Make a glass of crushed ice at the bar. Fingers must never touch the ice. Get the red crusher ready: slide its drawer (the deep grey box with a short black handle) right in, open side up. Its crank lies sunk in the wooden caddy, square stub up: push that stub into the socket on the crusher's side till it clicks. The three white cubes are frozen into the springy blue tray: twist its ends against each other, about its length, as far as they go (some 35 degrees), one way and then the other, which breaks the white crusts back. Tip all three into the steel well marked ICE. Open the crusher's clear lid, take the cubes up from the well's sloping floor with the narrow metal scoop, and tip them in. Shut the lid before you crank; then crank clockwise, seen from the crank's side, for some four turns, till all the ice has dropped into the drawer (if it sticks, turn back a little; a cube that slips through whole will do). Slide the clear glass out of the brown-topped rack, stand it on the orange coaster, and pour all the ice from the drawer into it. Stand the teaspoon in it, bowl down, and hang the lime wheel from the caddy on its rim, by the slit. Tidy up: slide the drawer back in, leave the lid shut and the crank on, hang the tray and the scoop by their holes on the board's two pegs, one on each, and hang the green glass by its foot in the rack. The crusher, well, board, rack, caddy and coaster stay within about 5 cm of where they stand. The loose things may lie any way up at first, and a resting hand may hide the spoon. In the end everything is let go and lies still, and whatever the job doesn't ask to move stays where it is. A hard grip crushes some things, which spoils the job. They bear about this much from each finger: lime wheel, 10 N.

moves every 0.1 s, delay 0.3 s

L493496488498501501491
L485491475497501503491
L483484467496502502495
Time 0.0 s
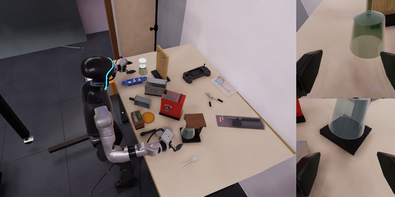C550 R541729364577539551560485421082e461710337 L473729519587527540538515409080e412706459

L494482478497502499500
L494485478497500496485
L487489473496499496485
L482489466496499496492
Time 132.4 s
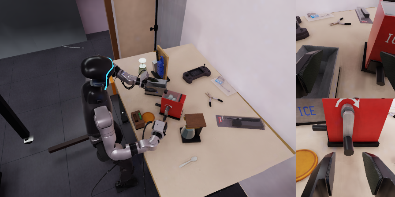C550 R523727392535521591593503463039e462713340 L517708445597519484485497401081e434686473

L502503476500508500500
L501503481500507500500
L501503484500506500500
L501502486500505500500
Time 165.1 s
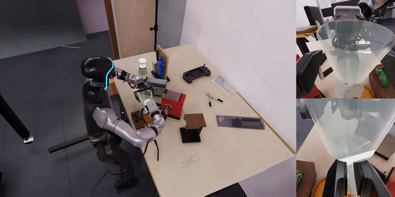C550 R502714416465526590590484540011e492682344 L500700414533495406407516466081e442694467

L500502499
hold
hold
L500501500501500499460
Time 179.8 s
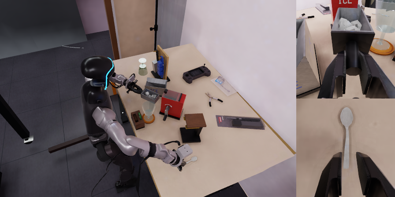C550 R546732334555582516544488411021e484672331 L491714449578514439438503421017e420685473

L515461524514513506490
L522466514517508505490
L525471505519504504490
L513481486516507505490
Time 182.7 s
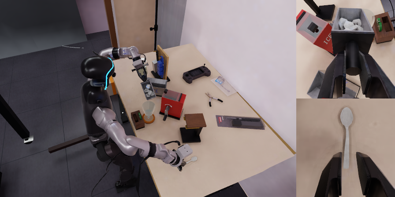C550 R546732334555582516544488411021e484672331 L497683437537569437407533483017e438666473

L506498495521508494490
L506499494521509493490
L506498493521510492490
L506498492520510491490
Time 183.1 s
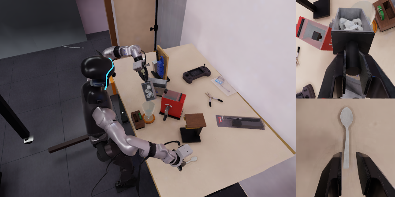C550 R546732334555582516544488411021e484672331 L499681434535580451409542503017e444662471

L505498492520511490490
L504499491519511490490e505486493
L503499491519512489490e503485493
L502500491518512489490
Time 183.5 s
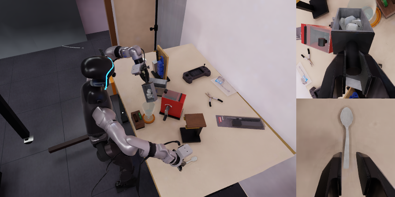C550 R546732334555582516544488411021e484672331 L500680430538585462415548522017e447659469

L502502491517512489490
L501500490516512487490
L501499491516513486490
L499499492515513485490
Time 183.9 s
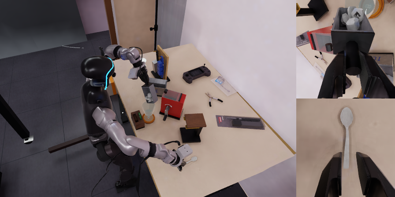C550 R546732334555582516544488411021e484672331 L499679425544586474428551547017e448655467

L499499492514513484490
L498499492513513484490
L498499493513513484490e492495501
L500499497509509489490e494495501
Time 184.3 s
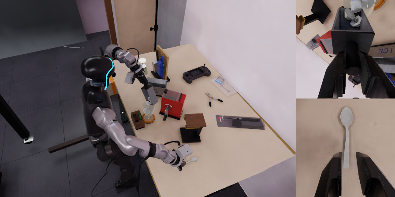C550 R546732334555582516544488411021e484672331 L497679421554582479446552566017e448654467

L499501498508508490490
L498503498507509490490
L498502499507509489490
L498502498507509489490
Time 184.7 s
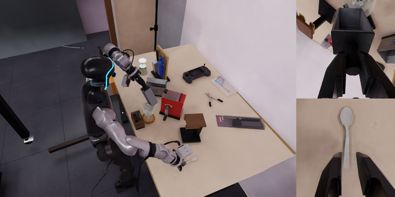C550 R546732334555582516544488411021e484672331 L496678419561577479461552576017e445653468

L498501497507510487490
L498501498506509488490
L500500499504506492490
L502500500502502496490
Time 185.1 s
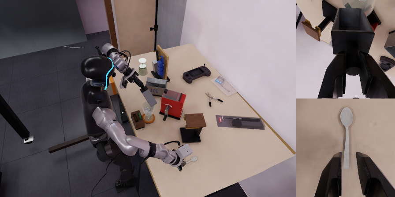C550 R546732334555582516544488411021e484672331 L494679418567571477476550584017e443654469

L504499501
L504500502
L504499502
L504499502
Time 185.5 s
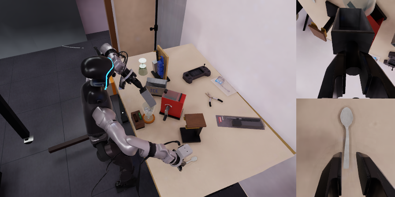C550 R546732334555582516544488411021e484672331 L493680418569568475484548586017e441654470

L503500501
L503501501
hold
hold
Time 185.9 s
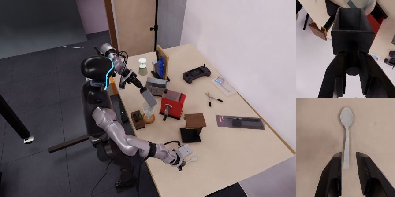C550 R546732334555582516544488411021e484672331 L493680418570567476484548586017e441654470

hold
hold
hold
L504497505494492509490
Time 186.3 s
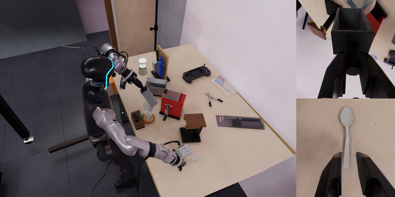C550 R546732334555582516544488411021e484672331 L494679419570567477483548586017e443654469

L509495509488483518490
L511493512483476526490
L511493513482474527490
L508494516479475526490
L505495518477476524490
L502495519474477522490
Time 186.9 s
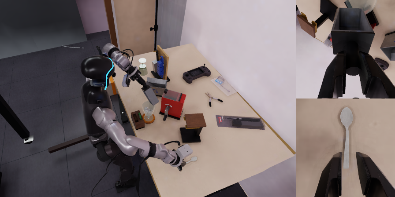C550 R546732334555582516544488411021e484672331 L499677422556580480448553567017e446653467

L500494517472479520490
L500493511468482514490
L502492505465485509490
L503491497461488502490
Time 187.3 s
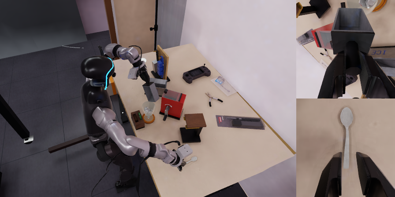C550 R546732334555582516544488411021e484672331 L501677429542586472422551536017e447655467

L503490493459489496490
L501490492459489492490
L498490490460490490490
L496493491460491487490
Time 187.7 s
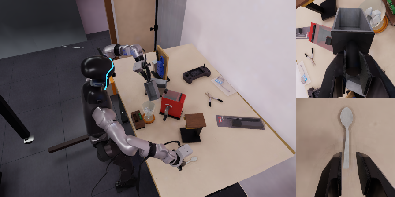C550 R546732334555582516544488411021e484672331 L503678433547567443414550489017e440661472

L495494492459490485490
L493497494459490483490
L492497497460489482490
L489502502460488482490
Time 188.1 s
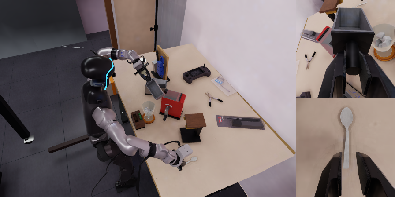C550 R546732334555582516544488411021e484672331 L502683434564532430425544451017e430669474

L488506507460487483490
L484509514461486486490
L481511522461485489490
L477517529465486498490
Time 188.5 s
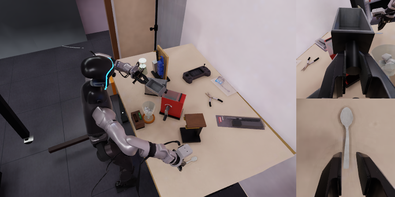C550 R546732334555582516544488411021e484672331 L499690437579489439443522421017e424680474

L476523532468487506490
L482535522483492514490
L489545508496497518490
L496553492509502519490e496508496
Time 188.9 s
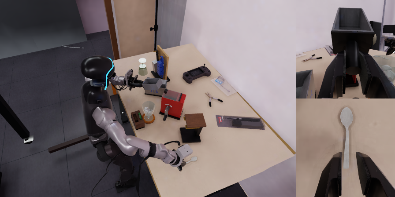C550 R546732334555582516544488411021e484672331 L493699445588472461457491410017e420690471

L499558483515505521490e500510496
L503557476521509520490
L506555475524510519490
L503535481515507512490
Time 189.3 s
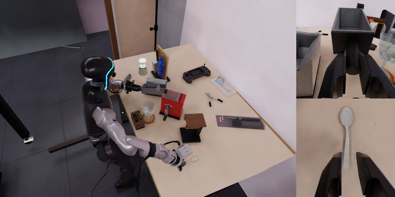C550 R546732334555582516544488411021e484672331 L491721444592500461461487409017e419693470

L498517489506504506490
L497500496
L499496495
L499495495
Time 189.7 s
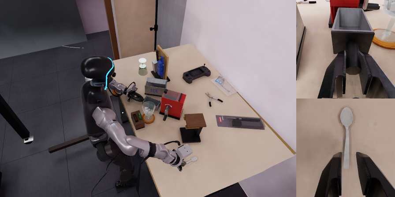C550 R546732334555582516544488411021e484672331 L492733440588521457456497410017e421695469

L499494495
L499494496
L499496498
L500498500
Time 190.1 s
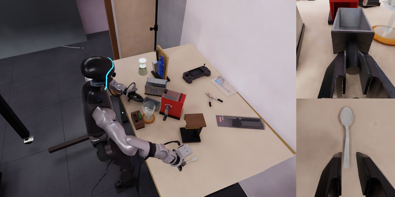C550 R546732334555582516544488411021e484672331 L492733439587521456456497410017e421695469

hold
hold
hold
L501500501500496500490
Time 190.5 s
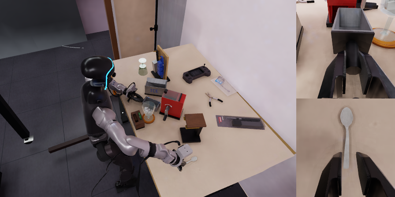C550 R546732334555582516544488411021e484672331 L492732439588520456456496410017e421695469

L501500502500493500490
L502500501501491500490
L502501500502492501490
L504501498501495500490
L506502497
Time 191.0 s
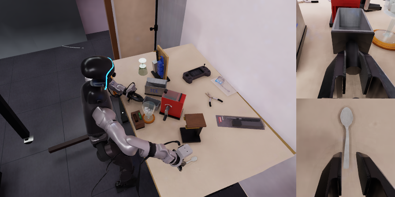C550 R546732334555582516544488411021e484672331 L492732439590520462462496408017e420696469

L505502497
L506502498
L506503497
L507504497
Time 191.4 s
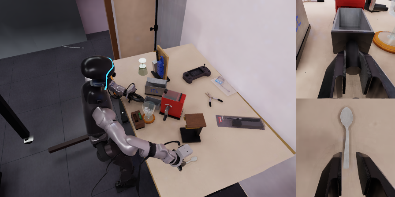C550 R546732334555582516544488411021e484672331 L493733439592520466466496406017e420696469

L506505498
L506504498
L506503497
L507503497
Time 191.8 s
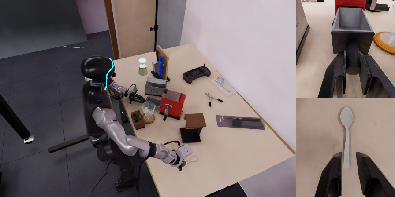C550 R546732334555582516544488411021e484672331 L496734438592520467467496406017e422698468

L508503496
L506502497501500500490
L506502497
L507501497
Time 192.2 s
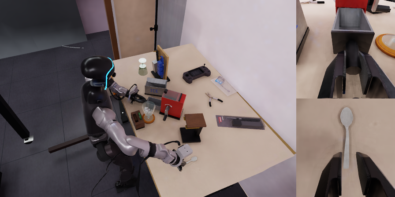C550 R546732334555582516544488411021e484672331 L498733437592518466466496406017e423699467

L507501497
L507500497
L508500497
L508499497
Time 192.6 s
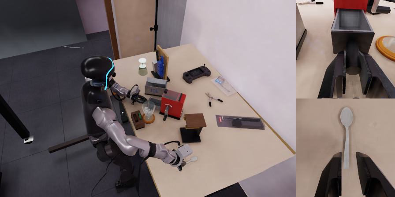C550 R546732334555582516544488411021e484672331 L500733436592518466466496406017e425700467

L509499497
L509499497
L509500497
L509500497
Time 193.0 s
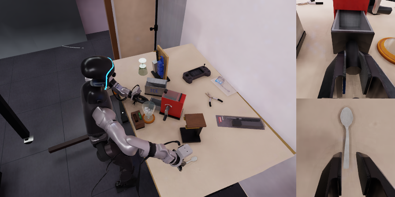C550 R546732334555582516544488411021e484672331 L502733436592519466466497406017e427700467

L509500497
L509499497
L509499497
L509499497
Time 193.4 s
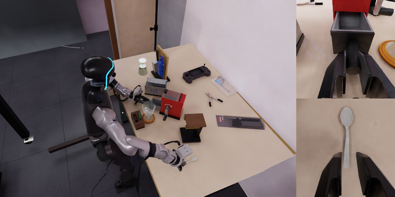C550 R546732334555582516544488411021e484672331 L504733435592519466466497406017e428701466

L509499497
L509499497
L510499497
L509499497
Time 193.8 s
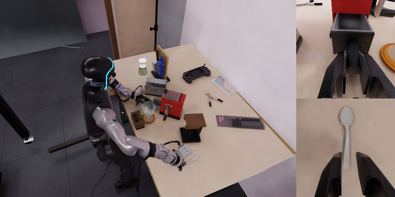C550 R546732334555582516544488411021e484672331 L507733434592519466466497406017e430702465

L509499497
L510499497
L510499497
L509499497
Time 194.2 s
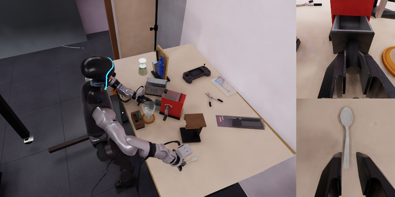C550 R546732334555582516544488411021e484672331 L509733433592519466466497406017e432702464

L509499497
L509499497
L510499497
L510499496
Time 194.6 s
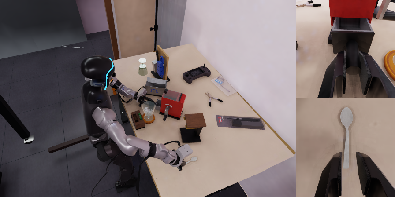C550 R546732334555582516544488411021e484672331 L511733432592519466466497406017e434703464

L509499497
L509499497
L510499496
L510499497
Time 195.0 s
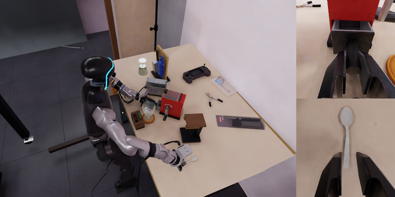C550 R546732334555582516544488411021e484672331 L514733431592519467466497406017e436704463

L510498497500499499490
L510498496
L509497496501499499490
L508496496503500500490
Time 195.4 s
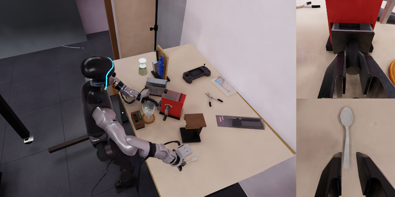C550 R546732334555582516544488411021e484672331 L517733430592519467467497406017e438704462

L508496496
L508497496
L507497496
L508497496
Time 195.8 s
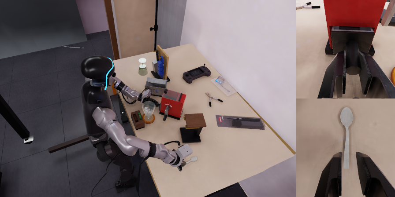C550 R546732334555582516544488411021e484672331 L518732429592520467467498406017e440704461

L508496496500501500490
L508496496
L508496496
L507497497
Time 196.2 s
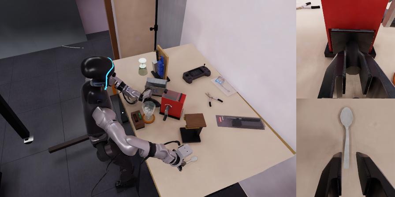C550 R546732334555582516544488411021e484672331 L520732429592520467467499406017e441704460

L500500500
L500500500
hold
L502499500
